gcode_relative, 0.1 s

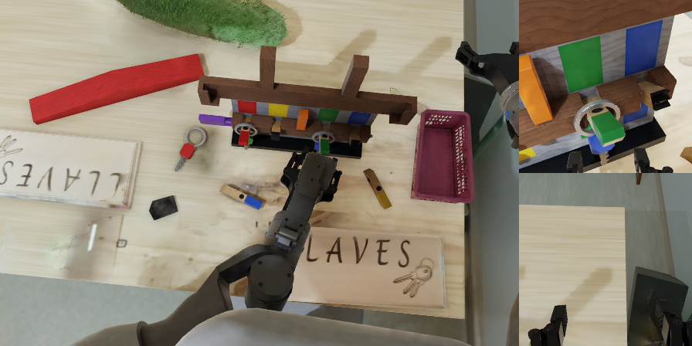R 578 -238 173, 83 9 -56, 13 -99 3, 72. L 381 -4 80, 88 -21 -42, -24 -97 -1, 43. Camera 130 53 841, 27 5 -96, 17 -99 0

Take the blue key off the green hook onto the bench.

T2 G91 G1 X5.7 Y-1.0 Z-2.7 A-0.2 B0.0 C0.8 S42.2
